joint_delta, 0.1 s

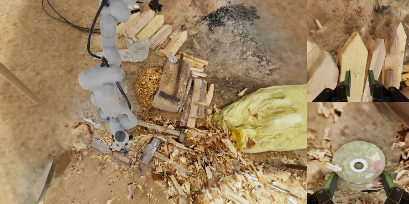R joints -64 -1 -11 -172 2 159 2, 62 -428 3, -4 20 -98, -98 -20 0, 88. L joints 20 6 34 -114 -20 131 10, 405 674 282, 29 7 -95, 81 -55 21, 37. Camera 260 -875 1524, 3 45 -89, 100 -7 0

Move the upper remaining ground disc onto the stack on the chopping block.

R500501500501500500501500 L500500500500500500500499
